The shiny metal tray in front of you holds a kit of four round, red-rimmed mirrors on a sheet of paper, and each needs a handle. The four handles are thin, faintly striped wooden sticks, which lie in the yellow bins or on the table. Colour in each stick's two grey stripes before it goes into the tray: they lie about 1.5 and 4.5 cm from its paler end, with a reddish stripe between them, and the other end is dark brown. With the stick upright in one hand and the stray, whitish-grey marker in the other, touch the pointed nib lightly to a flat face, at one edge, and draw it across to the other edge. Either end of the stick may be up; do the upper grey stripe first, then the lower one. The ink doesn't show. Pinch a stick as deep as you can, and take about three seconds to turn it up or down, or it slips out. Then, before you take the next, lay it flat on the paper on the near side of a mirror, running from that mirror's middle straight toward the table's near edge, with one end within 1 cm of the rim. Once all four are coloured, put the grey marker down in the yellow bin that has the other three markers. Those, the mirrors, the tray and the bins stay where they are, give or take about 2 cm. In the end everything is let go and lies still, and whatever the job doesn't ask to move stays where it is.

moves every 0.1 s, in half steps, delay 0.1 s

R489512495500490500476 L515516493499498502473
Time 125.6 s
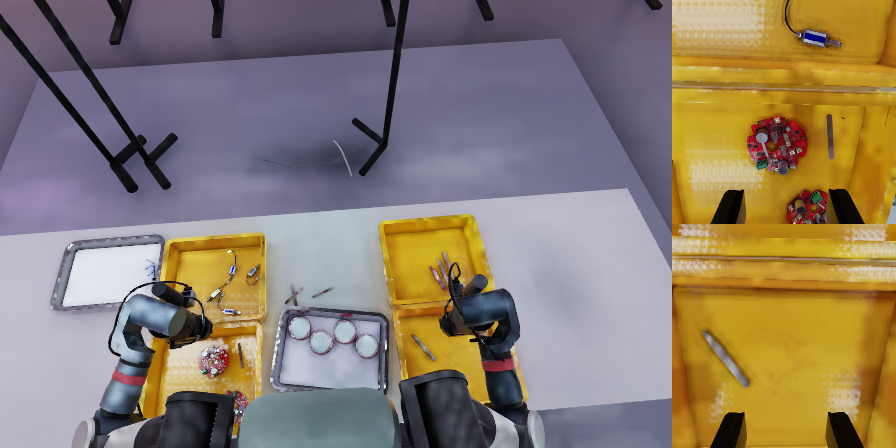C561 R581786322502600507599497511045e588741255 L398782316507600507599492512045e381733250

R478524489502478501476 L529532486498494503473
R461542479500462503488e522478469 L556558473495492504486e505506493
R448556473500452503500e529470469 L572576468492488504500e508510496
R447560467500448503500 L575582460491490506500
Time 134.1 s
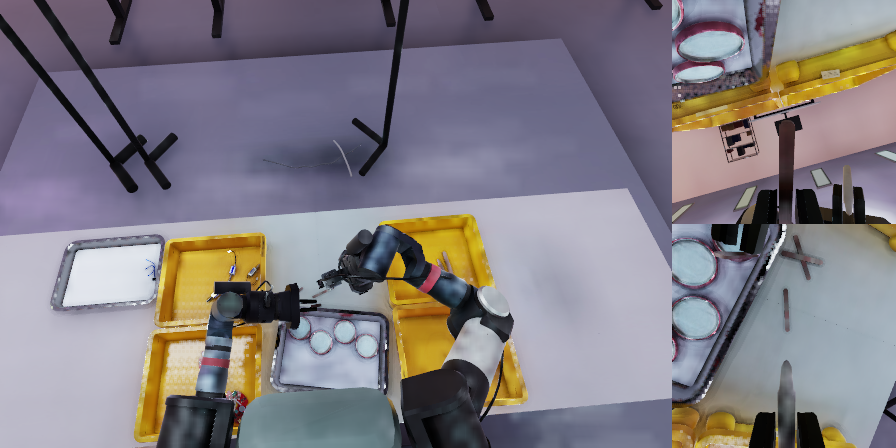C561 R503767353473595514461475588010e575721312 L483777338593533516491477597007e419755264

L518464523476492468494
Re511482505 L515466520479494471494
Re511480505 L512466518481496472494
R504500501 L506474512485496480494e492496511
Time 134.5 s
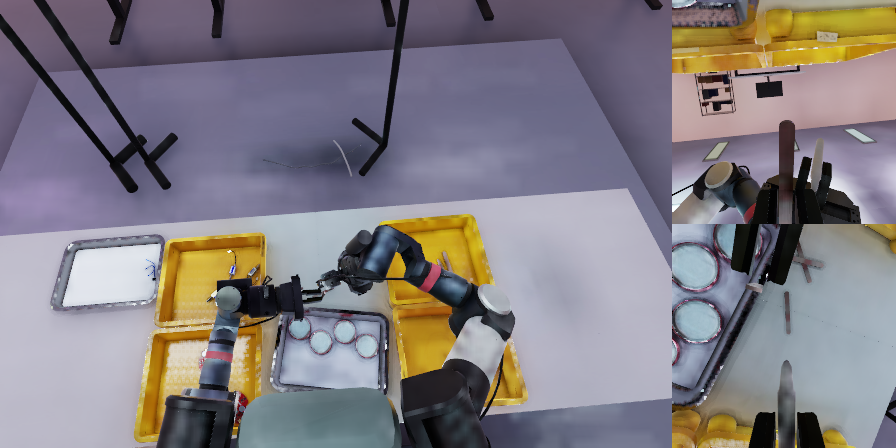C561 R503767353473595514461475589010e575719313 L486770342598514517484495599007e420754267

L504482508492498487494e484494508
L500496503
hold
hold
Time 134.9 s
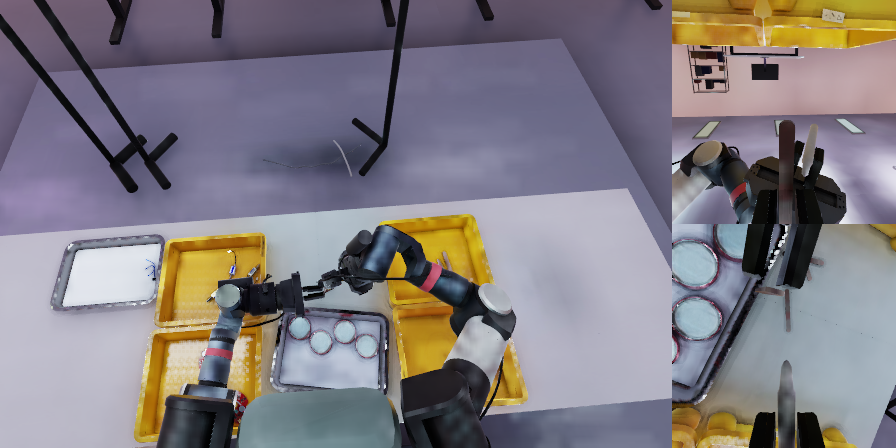C561 R503767353472595514461475589010e576719313 L487768343598510517483500599007e419754269

hold
hold
hold
R491498491
R483498483
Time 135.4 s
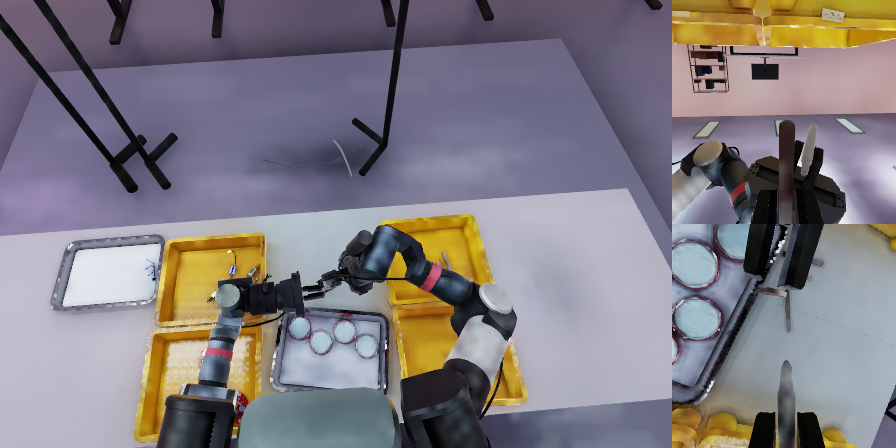C561 R503767352473595514461476589010e576719313 L487768344598509517483500599007e419754269

R476498478
R474498474
R478498479
R485500487
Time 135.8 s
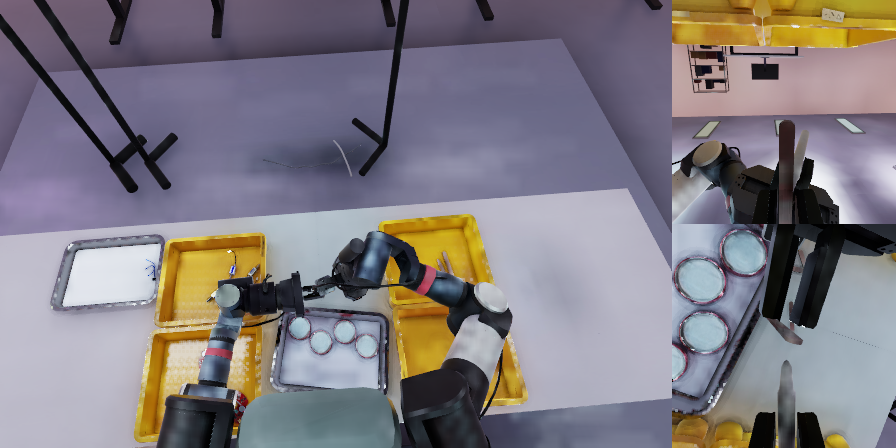C561 R498767348472595514461476589010e574720314 L487768344598509517483500599007e419754269

R490500493
R489500495
R493500500
hold
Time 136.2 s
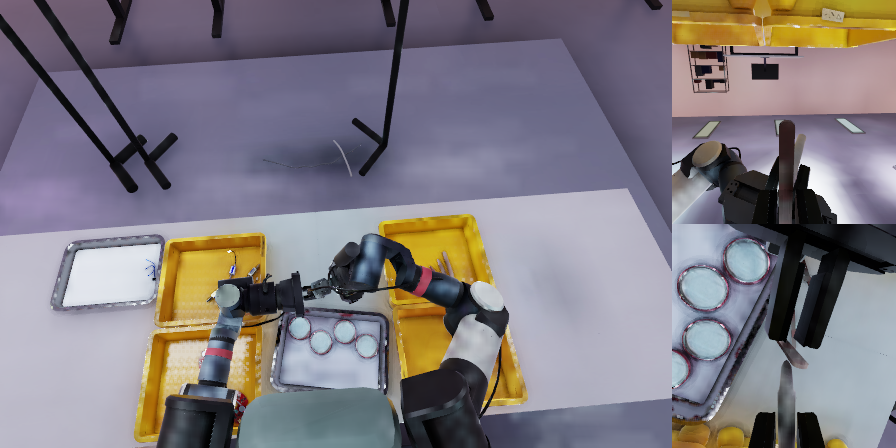C561 R496767347472595514461476589010e572720314 L487768344598509517483500599007e419754269

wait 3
R498500499
R496500499
hold
hold
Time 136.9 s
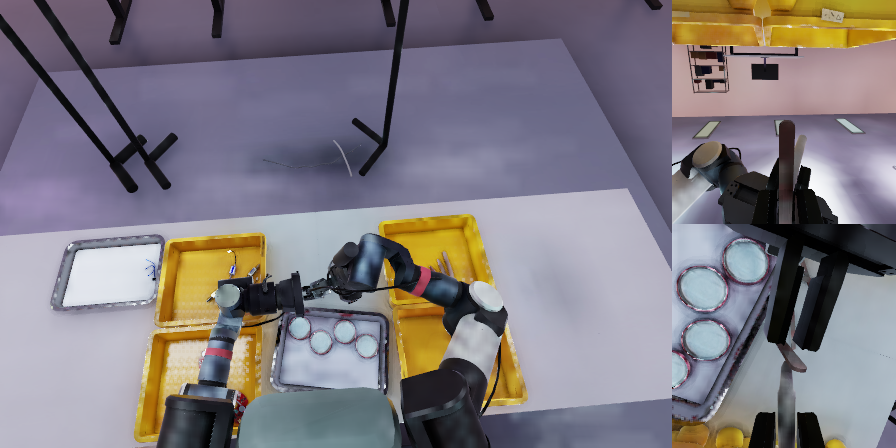C561 R496767347473595514461476589010e572720314 L487768344598510517483500599007e419754269

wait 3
R498498503
R498498503
R498498503
R498498503
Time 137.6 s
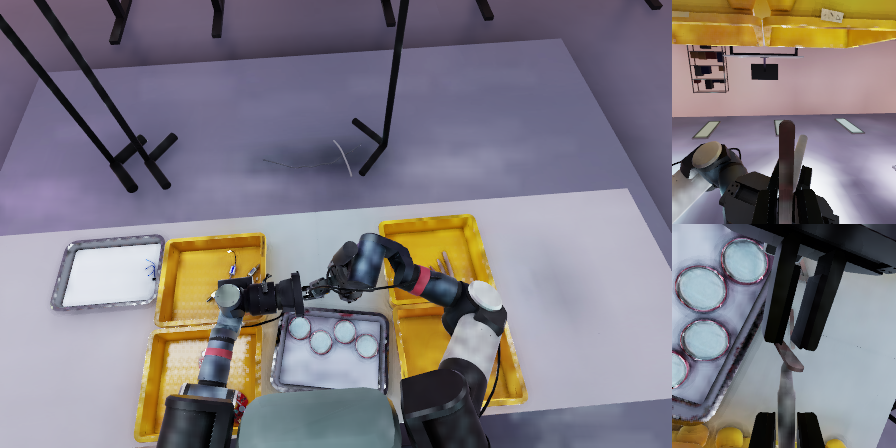C561 R496767347473595514461476589010e571720314 L487768344598510517483500599007e419754269

R497498505
R497498505
R498498503
R498498503
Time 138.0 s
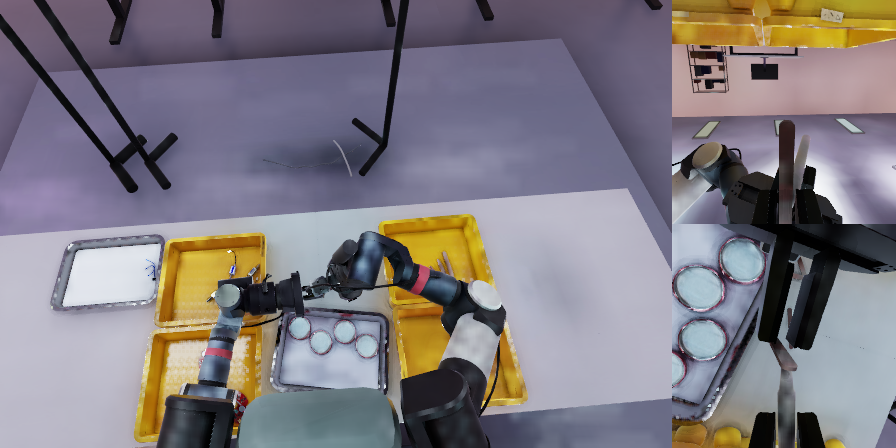C561 R496767348473595514461476589010e571720315 L487768344598510517483500599007e419754269

R498498503
R498498503e505490503
Re505490503
hold
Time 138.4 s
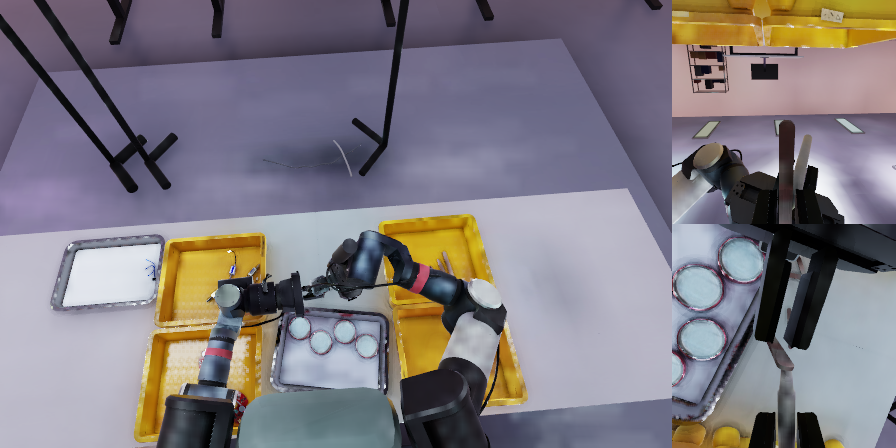C561 R496767349473595514460476589010e571719315 L487768344598509517483500599007e419754269

hold
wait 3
R498498503
R497498508
R499498509
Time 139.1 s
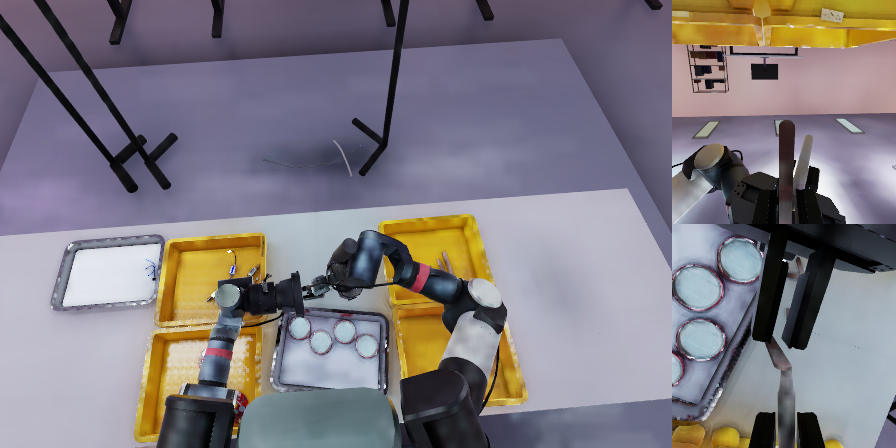C561 R495766349472595514461475589010e571719315 L487768343598509517483500599007e419754269

R504502508
R510510503
R517520497
R519540484
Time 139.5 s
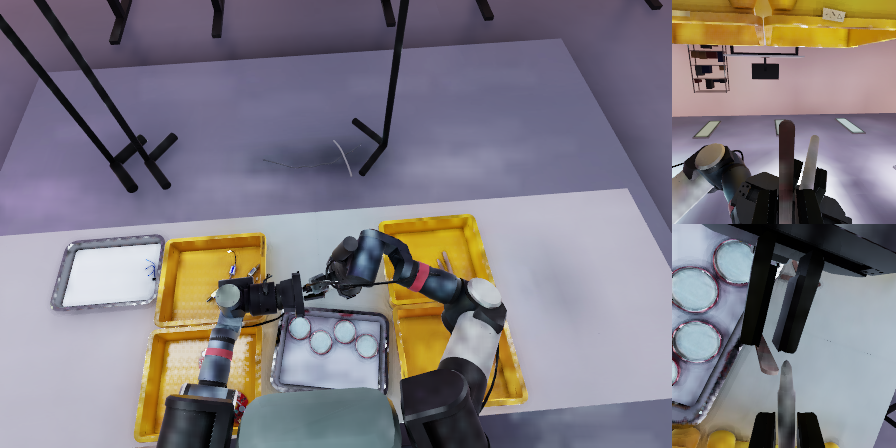C561 R496768350472595514461475589010e572719315 L487768343598509517483500599007e419754269

R513556475
R504538481
R497512493
R494500501
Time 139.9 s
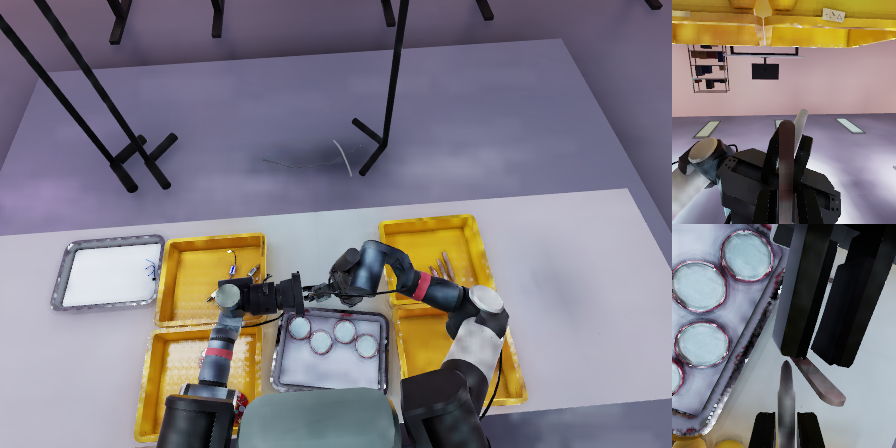C561 R496774347472595514461475589010e573722312 L487768343598509517483500599007e419754269

R497502500
hold
hold
hold
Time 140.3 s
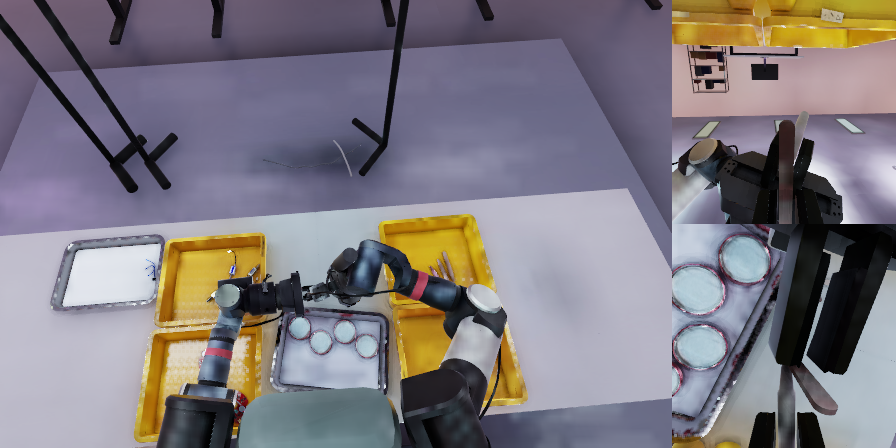C561 R495774347472595514461476589010e572722313 L487768344598510517483500599007e419754269

hold
R500502500
R496500502
R498500503
R497498505
R497498505
R497498505
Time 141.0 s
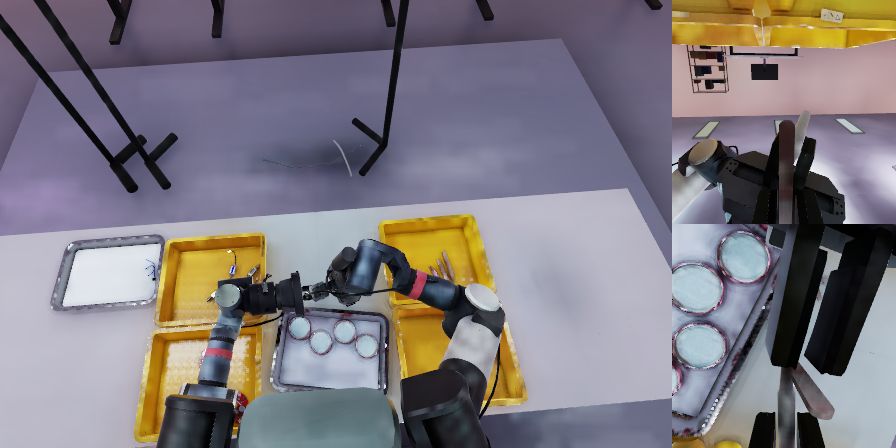C561 R495774348473595514461476589010e571722313 L487768344598510517483500599007e419754269

R498498503
R498498503
R497498505
R497498505
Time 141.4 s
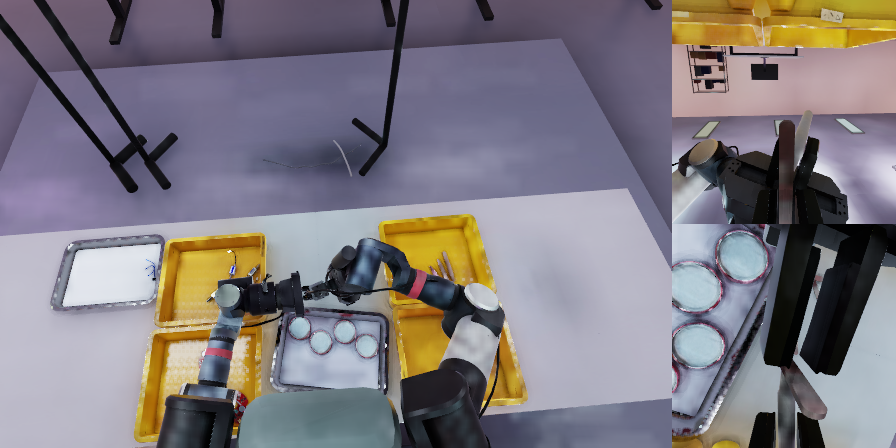C561 R495774348473595514461476589010e571722313 L487768344598510517483500599007e419754269

R496496502
R497496500
hold
hold
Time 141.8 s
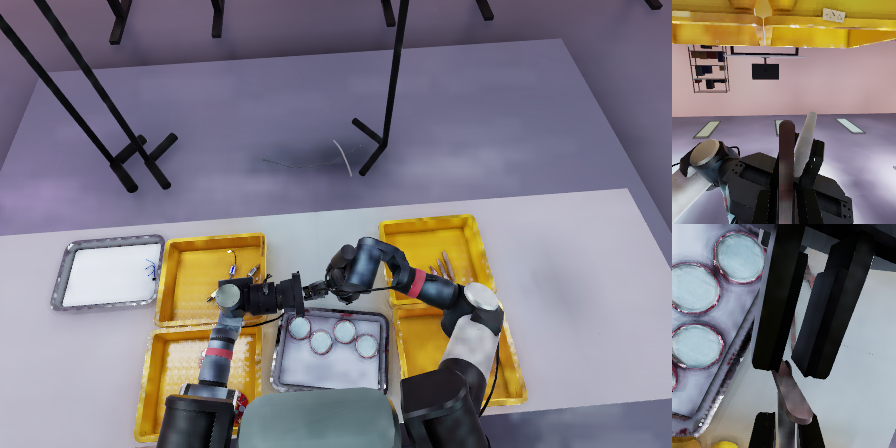C561 R495774349473595514461476589010e570722314 L487768343598509517483500599007e419754269

hold
R499500504
R500500507
R500500507
R500500507
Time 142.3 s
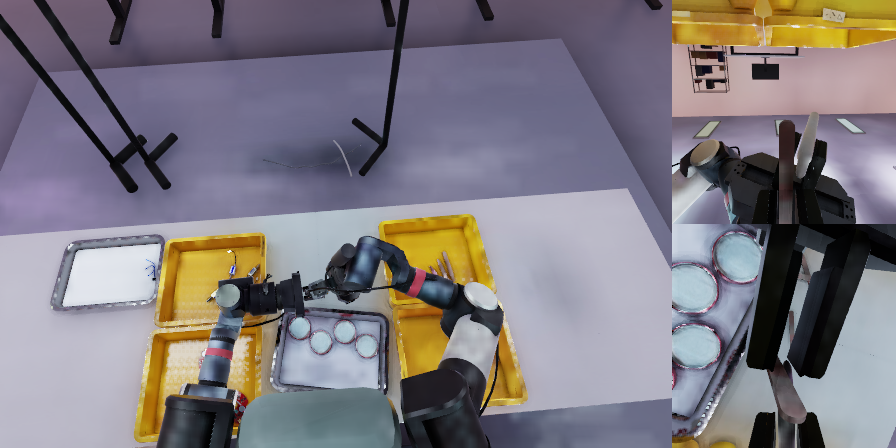C561 R495774349473595514461476589010e570722314 L487768343598509517483500599007e419754269

R507500510 L501506498502500504494e480496501
R515500510 L503512495507500507494e477494498
R519502508500504500491 L509528487513504516494
R517502504500506500491 L513536485515504523494
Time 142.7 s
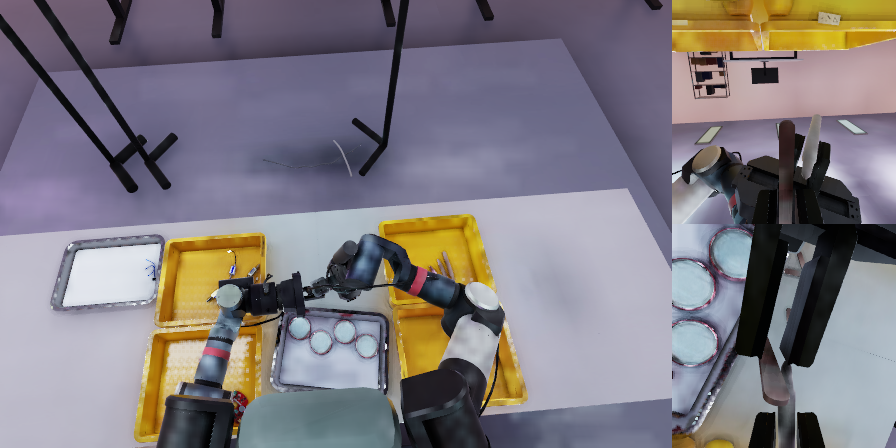C561 R496774351472595514461475589010e572721313 L488770343597514517484493598007e416753269

R520500502500508500491 L513542482519506528494
R525500503500510500491 L512546479522508531494
R528502505501512498491 L511546478522508531494
R527502504501512498491 L509544477521510529494
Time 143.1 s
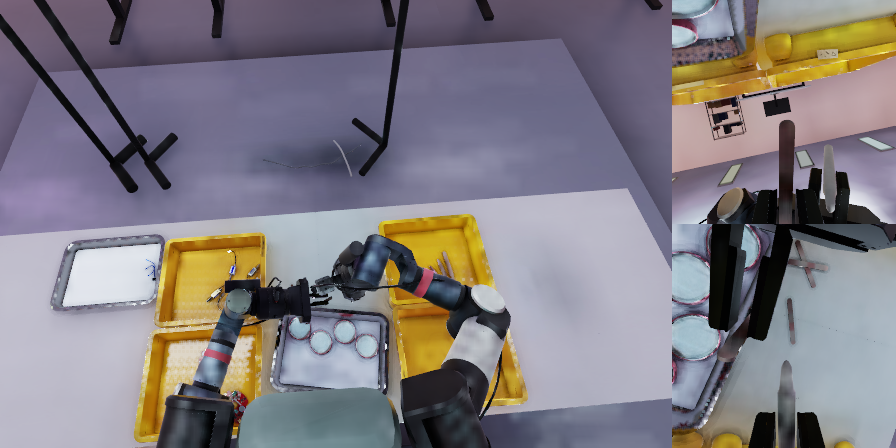C561 R500774351473595516467475591010e574721312 L490779340593533517492474596007e415753267

R522500503500508500491 L506544477521512529494
R519500504500506500491 L503542478521512529494
R510500503 L500540476521514529494
R504500501 L498540474520514531494
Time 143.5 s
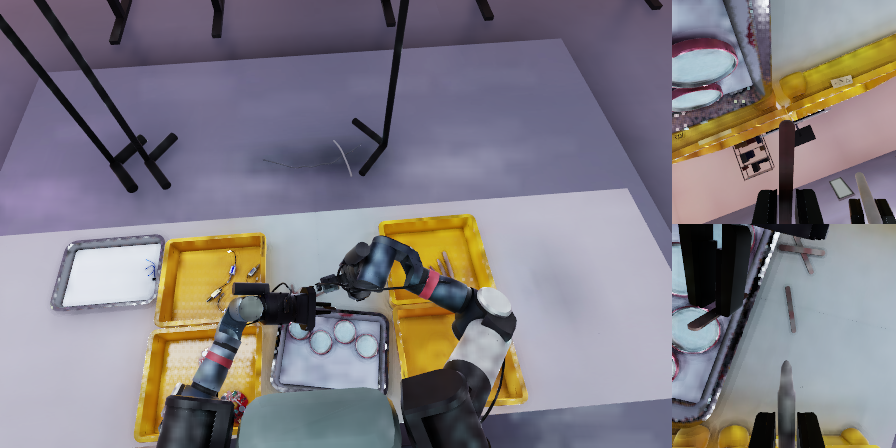C561 R503774351474595517471475592010e577721311 L491788336585550515508459591007e413753266

L497538476518516530494
L495536477516518529494
L492532477516518529494
L490530476516518529494
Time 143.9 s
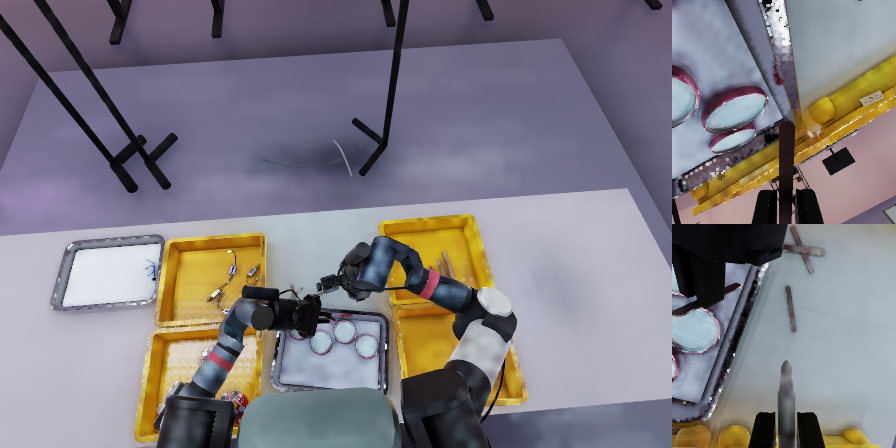C561 R503774351474595517471475592010e577721311 L489795331574566513528451583007e410752266

L487528476515520528494
L487528476515522528494
L485526477515522528494
L483522476512524528494
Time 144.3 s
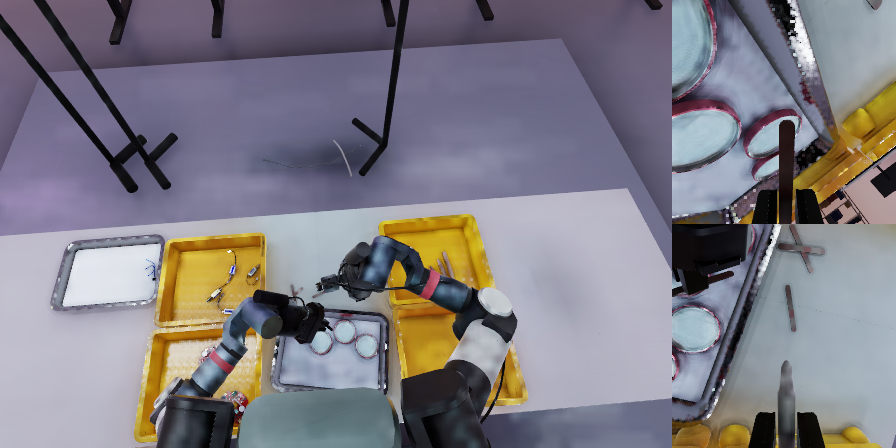C561 R504774352474595517471475593010e577721311 L487801327561578511550451571007e409751268

L480520476511524530494
L480518476512524528494
L477516474510526527494
L474514474508528527494
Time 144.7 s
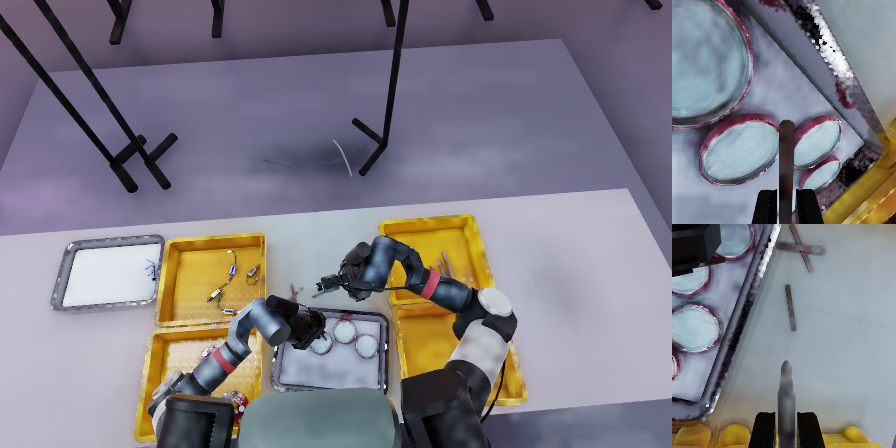C561 R504774352474595517471475593010e577721311 L482805321545589508571458556007e407749271

L473512476506528529494
L473510476506528529494
L472506473506530529494
L470504474504530530494
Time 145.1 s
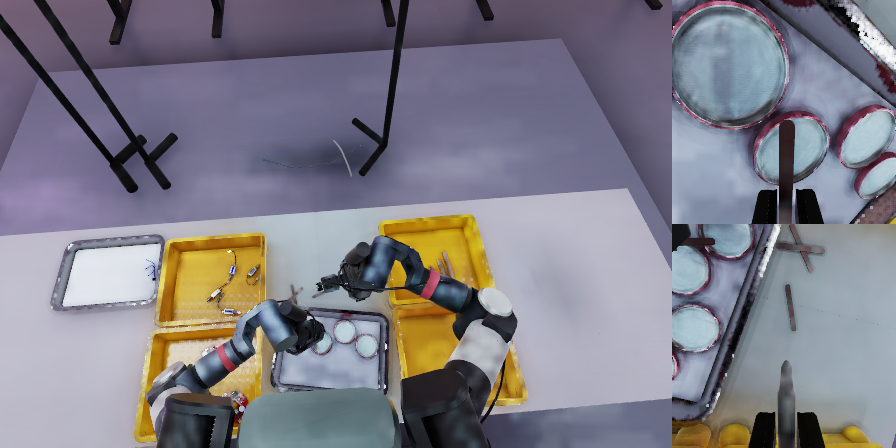C561 R504774352474595517471475593010e577721311 L476807316527596505589473538007e407747276

L470504474502532528494
L467504474501534530494
L468510475500530527494
L473516479498526523494
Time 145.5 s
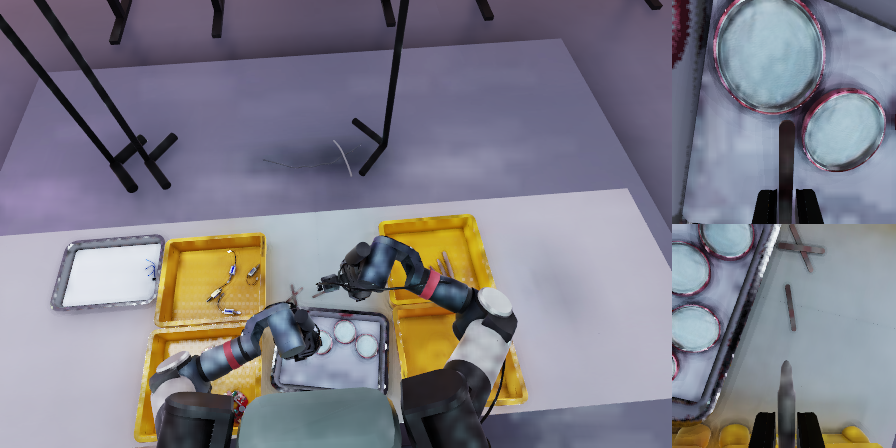C561 R504774352474595517471475593010e577721311 L469808311507600501599493516007e408745280

L483524486498514513494
L493526495500506507494e501494513
L497518498e499492512
L497506500
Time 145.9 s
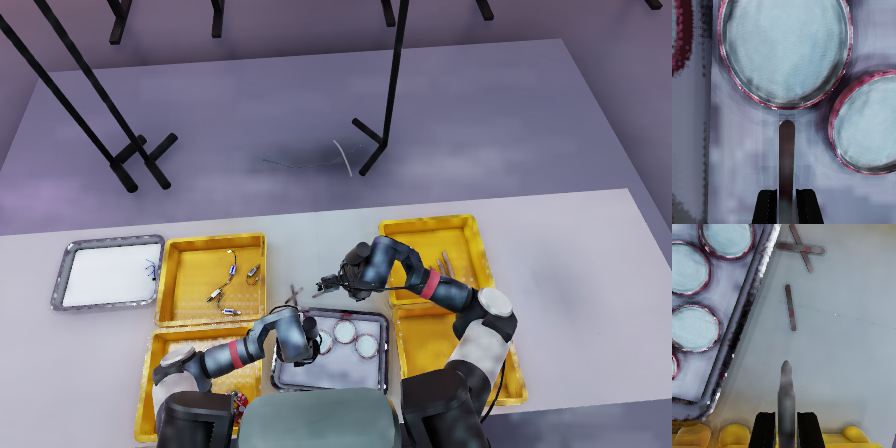C561 R504774352474595517471475593010e577721311 L467812309500600500600500508007e408745282

hold
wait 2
L500510497
L502518494
L502522494
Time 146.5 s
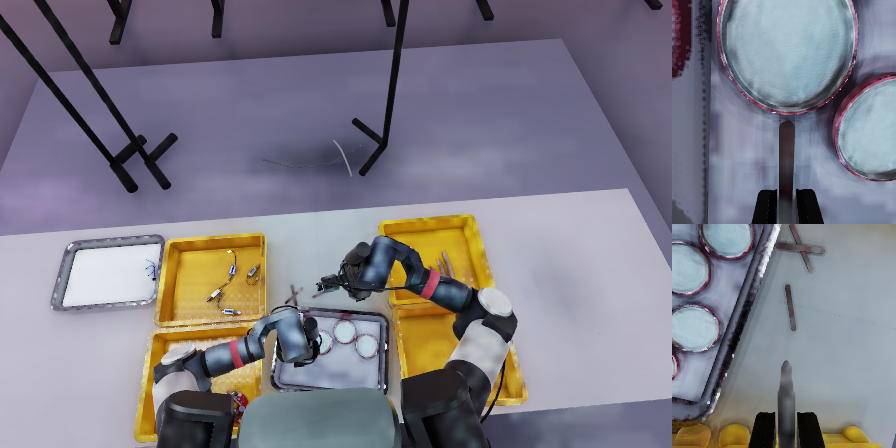C561 R504774352474595517471475593010e577721311 L467814309500600500600500509007e409745283

L502524494
L501518496
L501510496
L500506497
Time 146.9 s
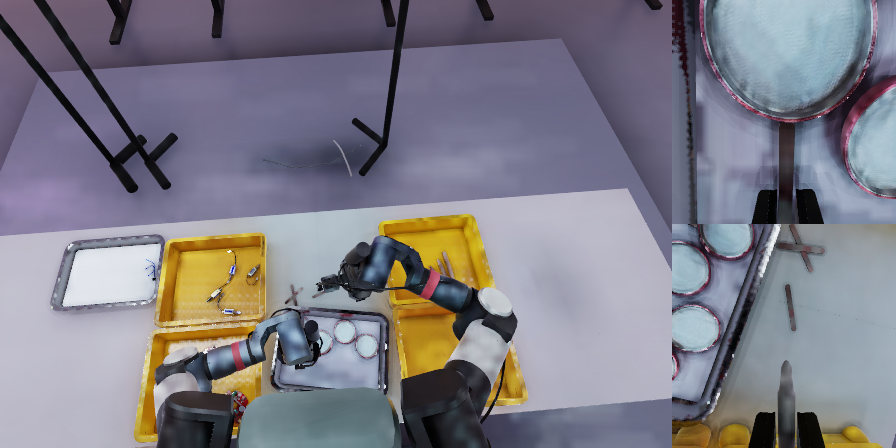C561 R504774352474595517471475593010e577721311 L467817308500600500600500509007e409745282

L500504497
L500502497500500500514e495494507
L501502498500500500512e495494507
L499500502500500500508
